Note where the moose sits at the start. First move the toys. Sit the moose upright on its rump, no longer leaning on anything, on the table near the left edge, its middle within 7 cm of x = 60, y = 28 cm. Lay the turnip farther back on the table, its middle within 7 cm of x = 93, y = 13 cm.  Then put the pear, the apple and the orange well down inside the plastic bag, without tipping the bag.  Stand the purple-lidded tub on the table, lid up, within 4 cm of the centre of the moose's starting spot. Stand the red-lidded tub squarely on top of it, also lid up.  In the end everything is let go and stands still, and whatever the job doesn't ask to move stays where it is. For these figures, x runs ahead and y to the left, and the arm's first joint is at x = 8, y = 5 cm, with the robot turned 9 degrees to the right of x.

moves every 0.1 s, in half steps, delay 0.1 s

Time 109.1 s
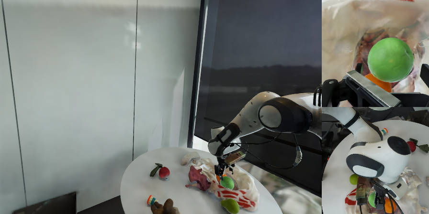C508 R619636445529595495411525461088e607508348

R504326486501498506500
R497344458502498508500
R488362432502500512500
R473406389501500515500
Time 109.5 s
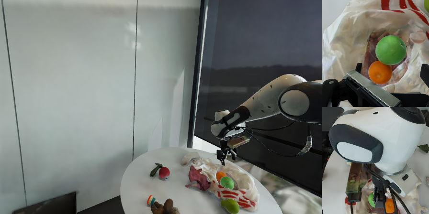C508 R618607443524597496409521464088e613497334

R462444356503502519500
R453482336504504520500
R449504327505506522500
R451542344508506523500
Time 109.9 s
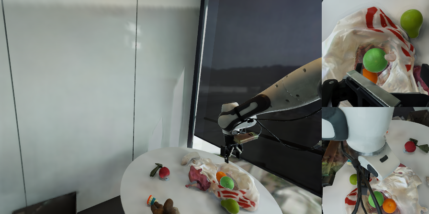C508 R613601426517598495408514465088e619490320

R453572361510508522500
R465610403510508522500
R475636438509508520500
R485638472508506514500
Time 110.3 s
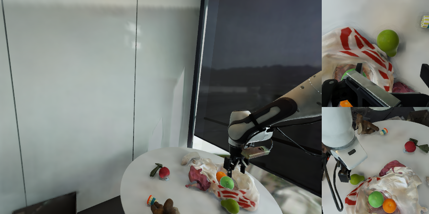C508 R607614405505600497405503468088e625487309

R494632494505504509500
R500590509505500504500
R502554517
R502522520
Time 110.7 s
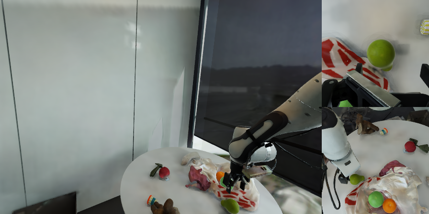C508 R606629402501600498404500471088e622488314

R499506519
R499500519
R499500519
R499502514
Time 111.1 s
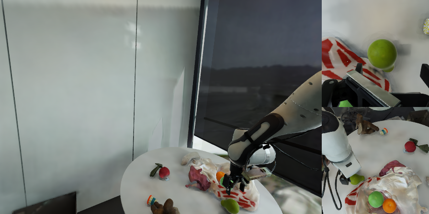C508 R606630403501600499404500470088e621488316

R501502511
R501504506
R501504506
R500502504
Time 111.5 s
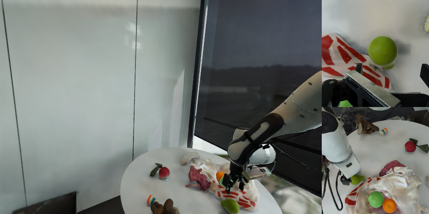C508 R606630404500600500405500470088e621488316

hold
hold
hold
hold
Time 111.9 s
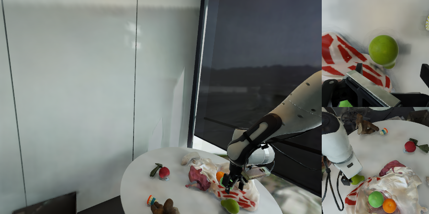C508 R606630405501600500405501469088e620489317

hold
R504528498
R509554500
R509576500
R511584499
R507578496
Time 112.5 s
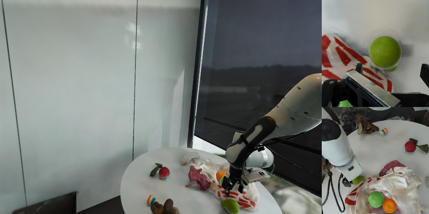C508 R607638405500600500405500470088e617491322

R501564497
R497540499
R496530502
R497524504
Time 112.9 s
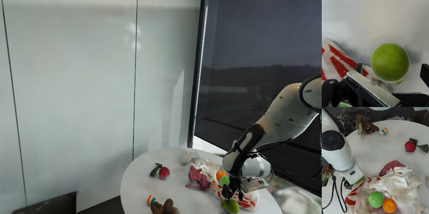C508 R608646404501600499405501470088e613494328

R496522502
R498522501
R498522501
R498524501
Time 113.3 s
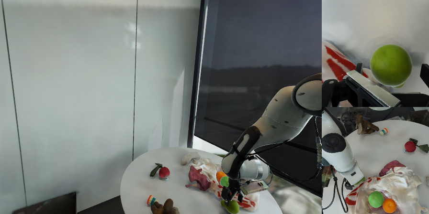C508 R608649405501600500405501470088e611495331

R498524501
R498518501
R496512502
R496506502
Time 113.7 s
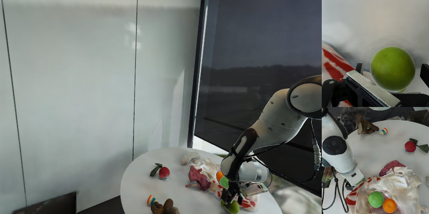C508 R608651405501600499405501470088e610497333

R496502502
R496502500
hold
hold
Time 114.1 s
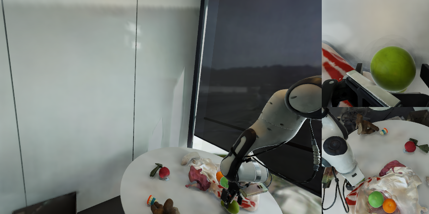C508 R607652405501600500405501470088e610497333

hold
hold
hold
hold
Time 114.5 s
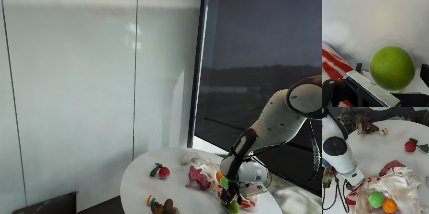C508 R607652405501600500405500470088e611497334

hold
R502500499500500500460
R502500499500500500460
R502500499500500500460
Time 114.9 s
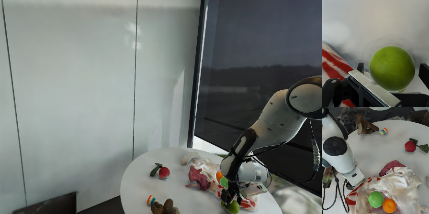C508 R607652405501600500405500470080e611497334

R502500499500500500460
R501500497500500500460
R501500497500500500460
R501460497500500500460
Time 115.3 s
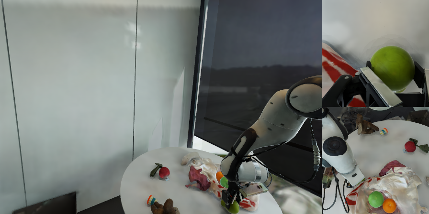C508 R607652405500600500405500470063e611496333

R501422497500500500460
R501374497
R500336491501502502490
R497314486502502504490
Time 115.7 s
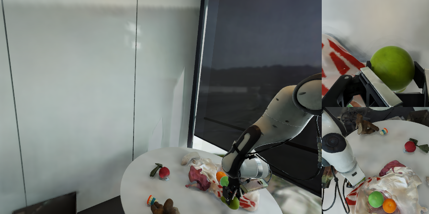C508 R608644407501600501405501468063e614494328

R497356479
R501360472502502504490
R512364480503502501490
R522352490504502500490
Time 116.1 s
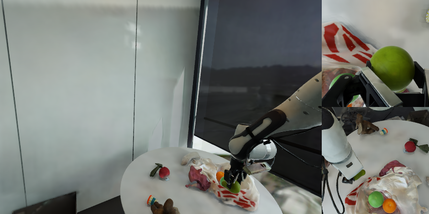C508 R607623408498600504406499467063e623487312

R542374514505502502490
R559400532
R571430546504502500490
R559458536
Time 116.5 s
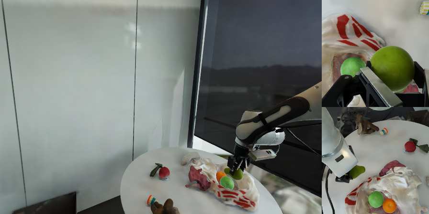C508 R612605413495599509406498467063e630486302

R560478542500498496490
R560490551498496496490
R569496563499496498490
R558498555
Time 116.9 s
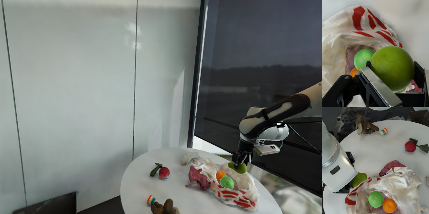C508 R619602419495599512406499466063e630486304

R559508561499498498490
R557516567500498500490
R564522575502498499490
R554518561
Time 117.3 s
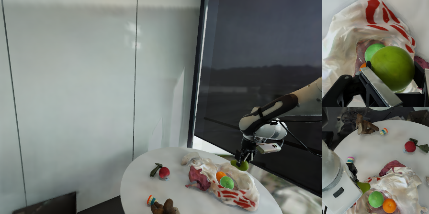C508 R627603426493599513406498465063e628487311

R544540551503500496490
R533560543504500498490
R528578539
R526564531504498498490
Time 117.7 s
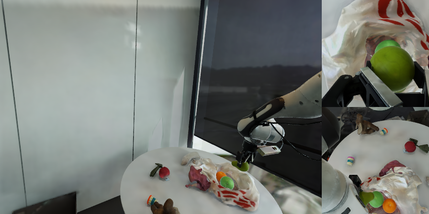C508 R633611433492599515407498464063e624490321

R520570523
R511570519
R503572514
R502568512
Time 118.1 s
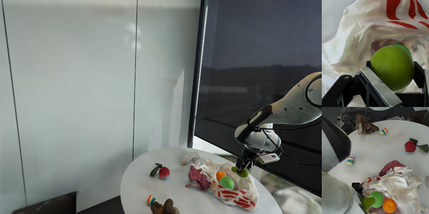C508 R635621435492598516407498464063e621493328

R503546510
R503536510
R501526511
R501524513
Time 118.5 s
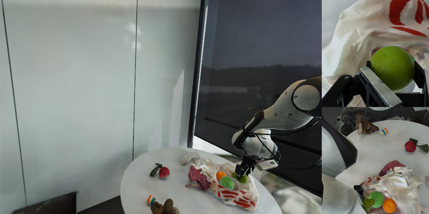C508 R635631435493599515407499464063e618496334

R501522513
R501520513
R500518512
R500516512
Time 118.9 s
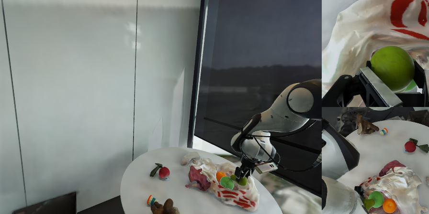C508 R635634435493599515407499464063e618498337

R500516512
R500514512
R500508512
R500502512
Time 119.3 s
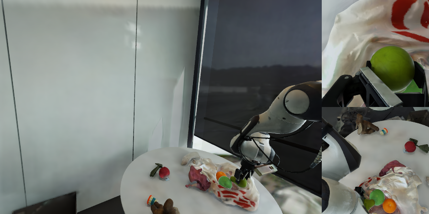C508 R635637435493599515407499464063e617499338

R500498512
R497496511
R499498510
R498498505
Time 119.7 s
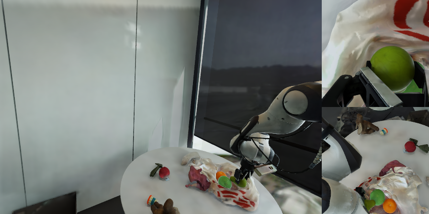C508 R635637436493599516407499464063e617499339

hold
hold
hold
hold
R500500500500500500514
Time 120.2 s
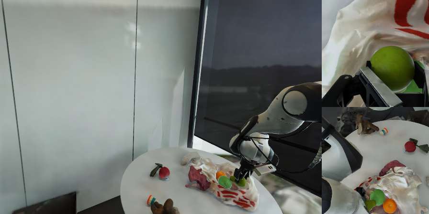C508 R635637436493598516407499463063e617499339

R500500500500500500513
R500500500500500500513
R500500500500500500506
R500462500
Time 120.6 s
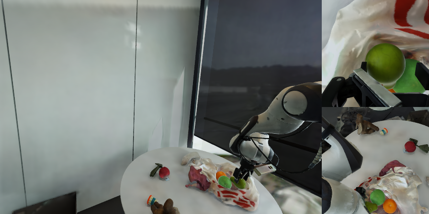C508 R635637436493598516407499463076e617499339

R500422500
R499378494
R495344482496504502500
R471338456496518500500
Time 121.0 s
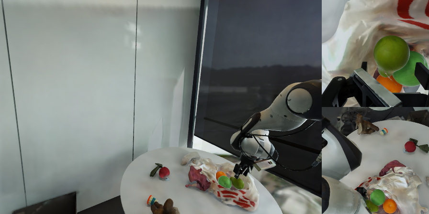C508 R636626440494598517407501462075e619496333

R450344434495532498500
R422386404495544496500
R403428382495550496500
R399466371497554495500
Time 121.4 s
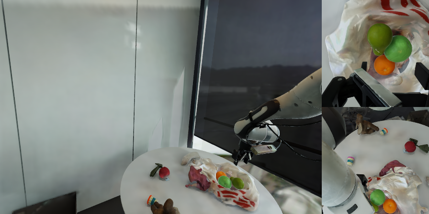C508 R629607435499598517403503476075e624489319

R402488371497556495500
R410496378501558493500
R419496385502558492500
R425496393504558491500
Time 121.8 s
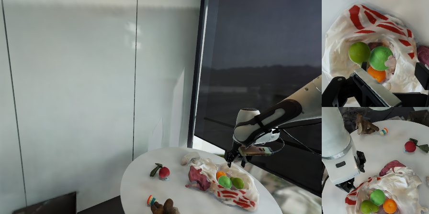C508 R613605421506598516400506502075e627486307

R432494396506558490500
R436492400507558487500
R441492405508558486500
R445492407510558485500
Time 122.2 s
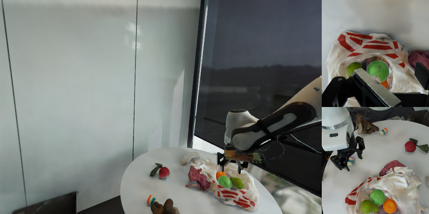C508 R600605409514598516405509530075e627485300

R446492411513558486500
R446492411515556485500
R447492413516556484500
R446496413516556484500
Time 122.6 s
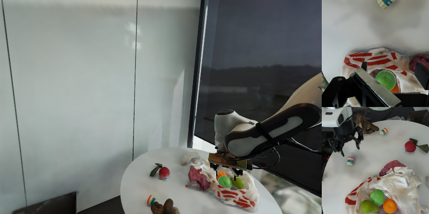C508 R586605396524596514419512558075e625485296

R446500413519556485500
R450522422521556484500
R452542428523554483500
R468580449523554483500
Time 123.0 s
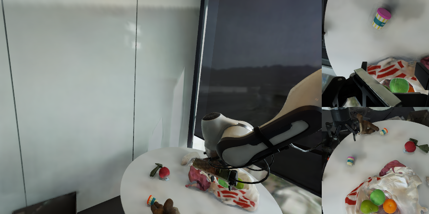C508 R575607383532594514438510578075e621486297

R481608465523554480500
R499634485523552480500
R504650500524548485500
R507644512521538488500
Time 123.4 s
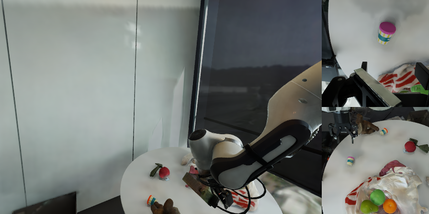C508 R573621378542590514458506590075e613487305

R510632515516528491500
R508586518512516493500
R506546519510508497500
R503514519508504498500
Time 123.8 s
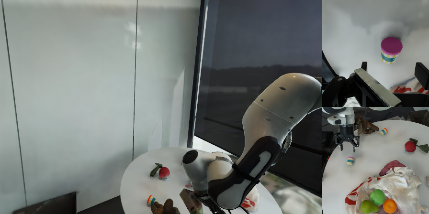C508 R574641377548587511471504596075e604492319

R502498517509502500500
R505494513509502500500
R506496511509502500500
R507496508508500498500
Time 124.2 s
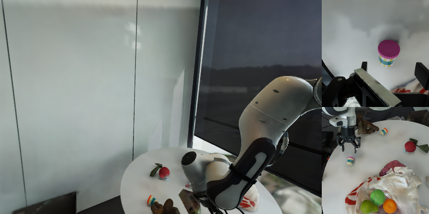C508 R574641379548587512472502596075e603493321

R504498503
hold
R502498495
R504500495
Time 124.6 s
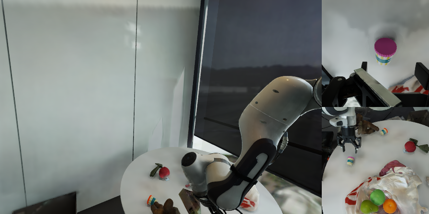C508 R574641380548586515472500596075e602493321

R505500497
R505498497
hold
hold
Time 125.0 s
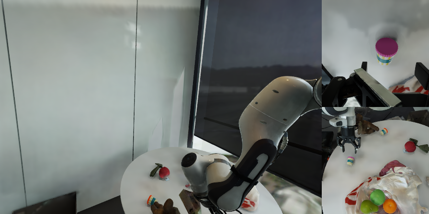C508 R575641380548586515472500596075e602493321

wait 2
R514520504498502501500
R523540505
R532554508498504501500
R526554506
